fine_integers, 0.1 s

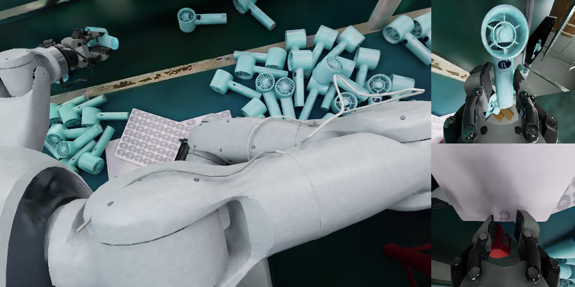R 143 -256 15, -1 0 -100, 88 -47 -1, 35. L 534 29 145, 64 -45 -63, 63 -17 76, 31. Camera 12 -343 800, 24 14 -96, -15 -97 -18
14334,-25586,1499,-26823,-16174,148,3549,53372,2912,14459,18938,12729,3887,3118

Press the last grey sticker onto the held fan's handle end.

14311,-25696,1722,-26805,-16182,148,3471,53370,2905,14460,18935,12728,3885,932
